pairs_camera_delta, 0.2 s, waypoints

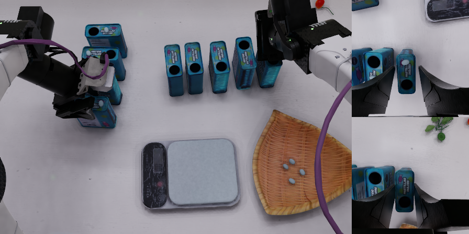R 206 -152 880, -4 -29 96, 99 -12 1, 35. L -172 -28 845, 67 34 66, -8 92 -39, 53. Camera 855, -4 -39 -92

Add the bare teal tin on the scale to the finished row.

R: position x=+1 y=+2 z=+5 rotation rx=+0.6 ry=+0.2 rz=+0.9 grip=+13 | L: position x=+0 y=+0 z=+0 rotation rx=-0.1 ry=-0.1 rz=+0.0 grip=-1
